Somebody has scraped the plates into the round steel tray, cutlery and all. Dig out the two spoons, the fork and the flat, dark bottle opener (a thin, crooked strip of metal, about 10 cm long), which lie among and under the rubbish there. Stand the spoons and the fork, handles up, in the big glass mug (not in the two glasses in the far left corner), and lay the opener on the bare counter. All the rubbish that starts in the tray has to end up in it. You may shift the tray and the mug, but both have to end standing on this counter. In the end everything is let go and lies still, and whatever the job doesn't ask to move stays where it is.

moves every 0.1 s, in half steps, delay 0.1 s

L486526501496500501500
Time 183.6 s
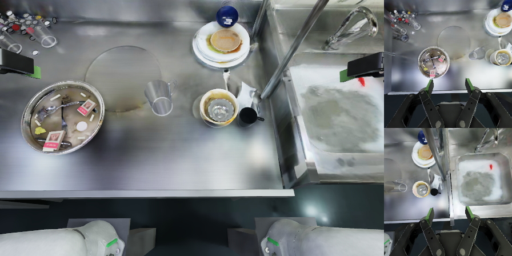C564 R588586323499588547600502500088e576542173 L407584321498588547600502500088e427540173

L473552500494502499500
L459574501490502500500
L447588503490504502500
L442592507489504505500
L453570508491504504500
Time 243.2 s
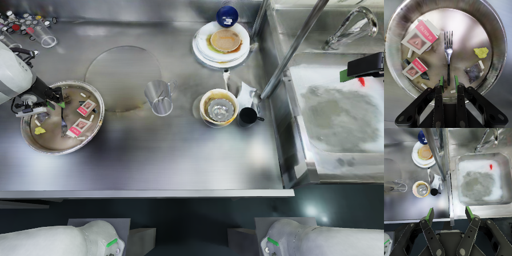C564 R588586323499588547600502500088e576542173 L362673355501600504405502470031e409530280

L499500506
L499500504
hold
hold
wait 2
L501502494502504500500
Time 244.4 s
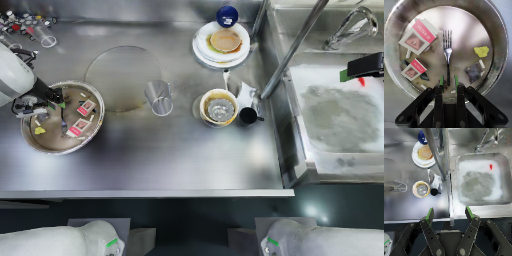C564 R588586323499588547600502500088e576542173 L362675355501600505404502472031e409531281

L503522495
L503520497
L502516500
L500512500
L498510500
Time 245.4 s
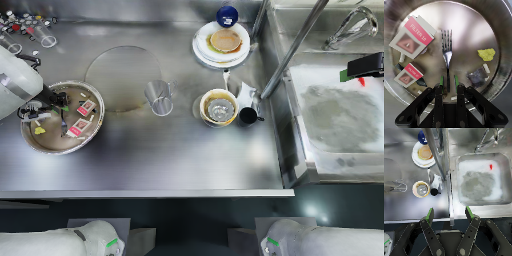C564 R588586323499588547600502500088e576542173 L362680354500600505404502472031e413534286

L502510498500500500468
L502510498500500500468
L502510498498500500470
L507510496498500498485
L507510496498500498485
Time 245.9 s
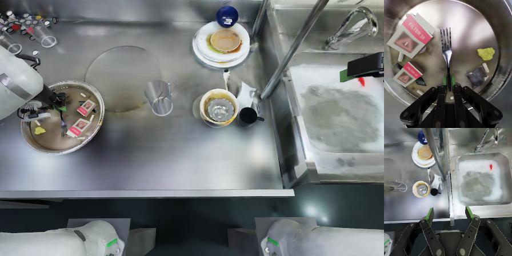C564 R588586323499588547600502500088e576542173 L361680355500600506404501472015e413534286

L507510496498500498485
L507510496
L507510496
L507510496
L507510496
L507482494500500500490
L506454490
L514408487507504503490
L520362481513506503490
L553344480521516504490
L556370474518512500490e516414366
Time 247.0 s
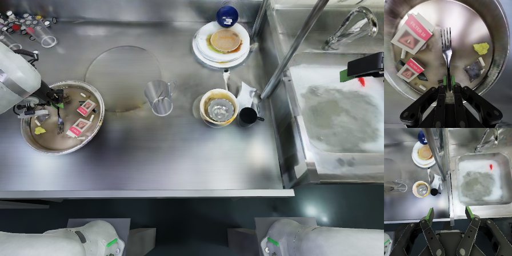C564 R588586323499588547600502500088e576542173 L361673357497600508403499475015e415531283

L579382468522520499490
L592402470527530502490
L604408477532540505490
L612410478534544505490
L616406479535546503490
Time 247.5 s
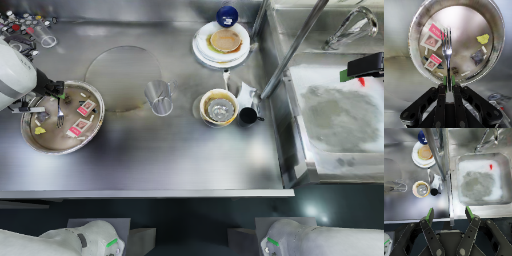C564 R588586323499588547600502500088e576542173 L374657357496597522400498491015e418520265

L619402482537548500490
L619400484538548496490
L622400486540548493490
L622402486539548491490
L620404486539546490490
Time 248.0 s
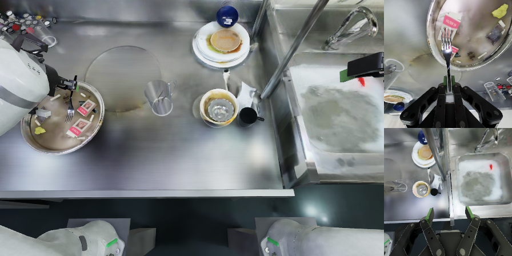C564 R588586323499588547600502500088e576542173 L394645357504591540402496520015e417515248

L617404485538546488490
L615404485538548486490
L617404485537548484490
L618404487537548480490e397526394
L620404486536548478490e395532404
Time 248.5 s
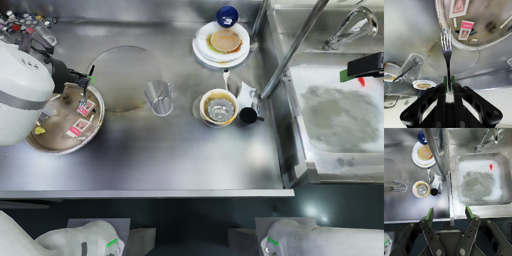C564 R588586323499588547600502500088e576542173 L414632358521582553412493547015e408515235

L620404486536548476490
L620402488533550472490
L618410487530546471490
L614416487529544471490
L596424491525536474490
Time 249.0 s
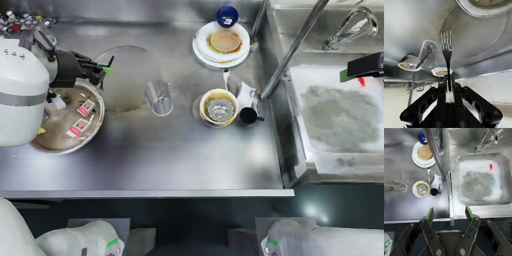C564 R588586323499588547600502500088e576542173 L434622358544571555428491569015e395518228

L597434493521534475490e422536490
L599442495519534475490e429534505
L600446497519534475490
L604454500517534476490
L604458500517532474490
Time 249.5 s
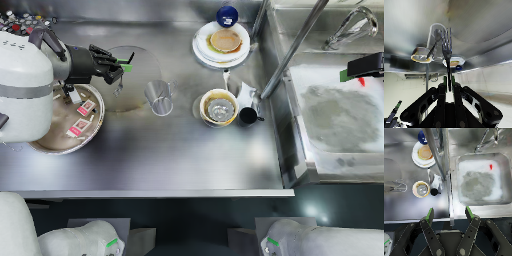C564 R588586323499588547600502500088e576542173 L451617358561562549443491582015e387522231

L602462498515532474490
L582462499513524477490
L571462499511522477490
L563462499511518477490
L557462498509518477490
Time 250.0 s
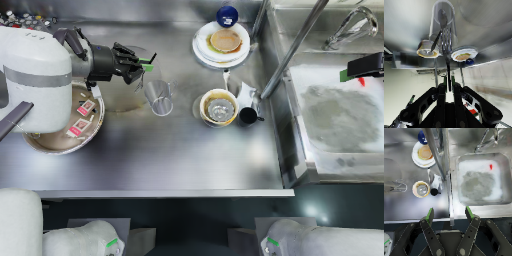C564 R588586323499588547600502500088e576542173 L467617358572556541457490590015e383525241

L551462497509514477490e457530520
L542462497508512480490
L534464497508510482490
L530468498506510482490
L528470498505508485490
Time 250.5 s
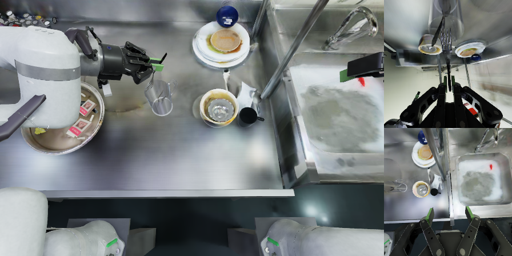C564 R588586323499588547600502500088e576542173 L474616358578552536464490593015e382526246

L528470498505508485490
L528468498505508485490
L522468499505508485490
L516470499505506485490
L510470500505504485490e457528501
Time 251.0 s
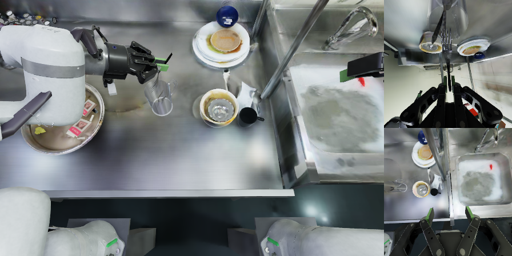C564 R588586323499588547600502500088e576542173 L478616358580550533467490594015e382526249

L508470498505502487490
L507470496503502487490
L507468496503502487490
L507468496503502487490
L507468496503502487490
L507468496503502487490
L507468496503502487490
L507470496503502487490
L505472497503502487490
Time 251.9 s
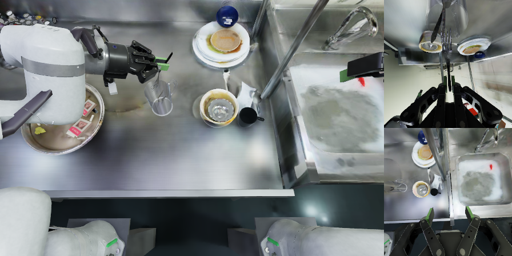C564 R588586323499588547600502500088e576542173 L478616358581549533467490594015e382527249

L503478497504502491490
L501486496503502493490
L501490496
L499494496
L499494496
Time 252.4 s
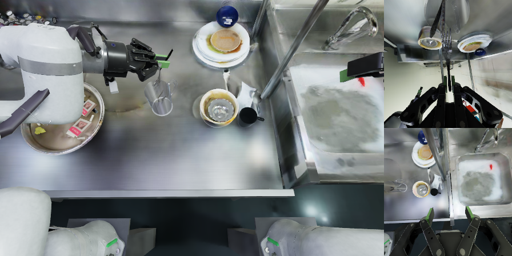C564 R588586323499588547600502500088e576542173 L479613358582546533467490594015e379528249

L499494496
L499494496
L499494496
L499494496
L499496496
L499496496
L499498496
L499502496
L497504497
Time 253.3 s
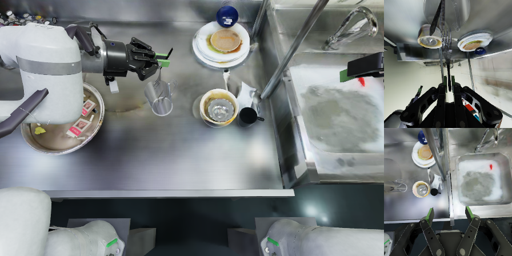C564 R588586323499588547600502500088e576542173 L479612358583544533467490594015e378529249

L497504495
L497504495
L493518495503502495490
L487534495504502489490
L480556494506502480490
L480570494506502472490
L482574494508502470490
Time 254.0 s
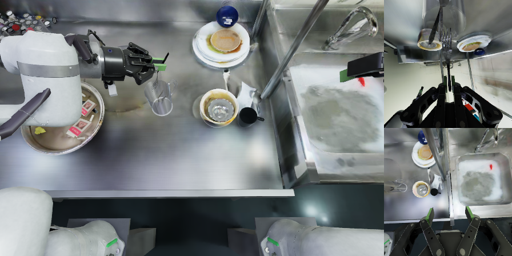C564 R588586323499588547600502500088e576542173 L475618358585541534468489594015e373534252

L485574495507502468490
L487568499507500474490
L486558503504500481490
L488544509503498487490
L487534515505500493490
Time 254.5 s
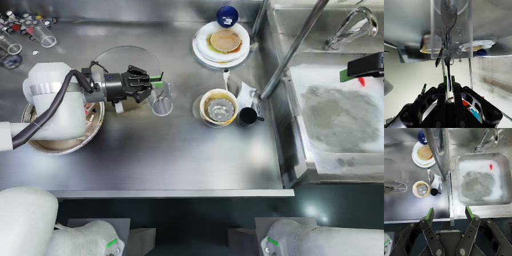C564 R588586323499588547600502500088e576542173 L472634356590527533468491594015e359551258

L485530518
L486526519
L486522519504500499490
L487518517
L487516517
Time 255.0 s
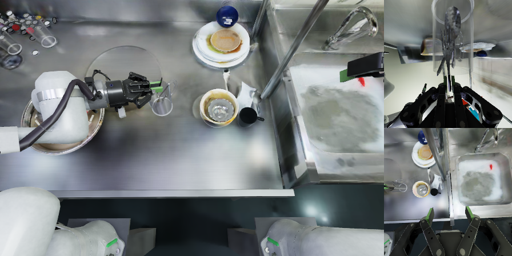C564 R588586323499588547600502500088e576542173 L471640356591523533468492594015e356557261

L490516519
L490516519
L490512519
L490508519
L490502519
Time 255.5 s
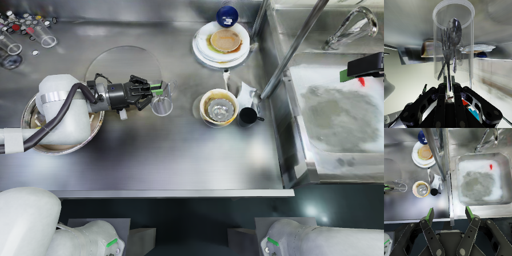C564 R588586323499588547600502500088e576542173 L471643356592522533468492594015e355560262

L490498519
L488498519
L487498517
L487498517
L487498517
L487498517
L487498517
L489498515
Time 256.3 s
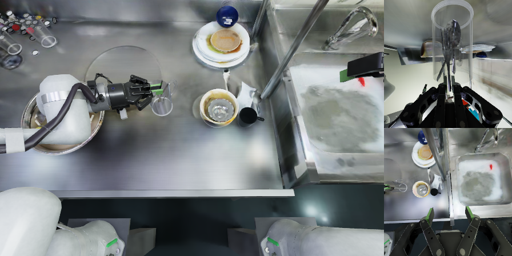C564 R588586323499588547600502500088e576542173 L470644357592522533468491594015e355561263

L494500510
L497500503
hold
hold
hold
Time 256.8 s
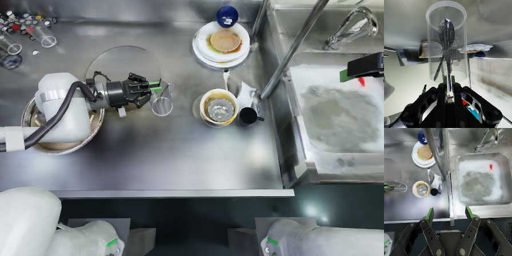C564 R588586323499588547600502500088e576542173 L469643358591522534468489594015e355561263

L502502498498500502521
L502500498498500502521
L502500498498500502521
L500500498498500502512
L488476490496504509500
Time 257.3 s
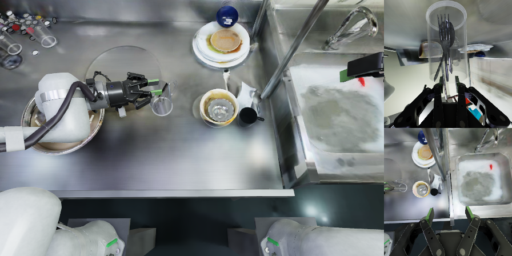C564 R588586323499588547600502500088e576542173 L469643358591522534468489594036e356560262

L476452485493508516500
L450430476490516529500
L424424463487522544500
L405460457484526557506
L398500455480526566506
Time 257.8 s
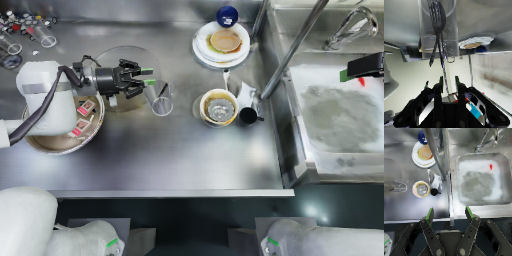C564 R588586323499588547600502500088e576542173 L464630359592526528475486596036e360550256

L399534461480526570510
L402542472482526567505
L404538480485526563509
L401532487488526560505
L397530490492524557509
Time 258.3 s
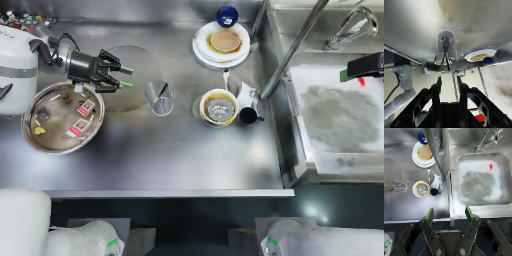C564 R588586323499588547600502500088e576542173 L447631355581558511497486599049e380528250

L396530492494524557500
L398532494496524556509
L401534495498524558505
L403538497500524555509
L405540494502524555505e561480517
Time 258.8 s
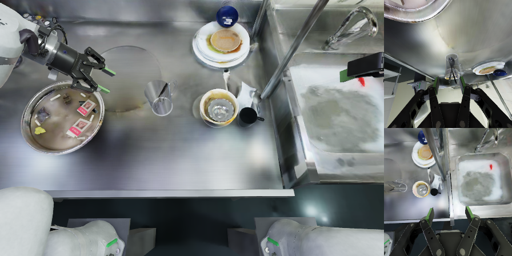C564 R588586323499588547600502500088e576542173 L428637355561579500518486597060e390523253

L429530495501516543500
L430532497505514540505
L424540498507514541505
L432536498506512538500
L427542495509514539505
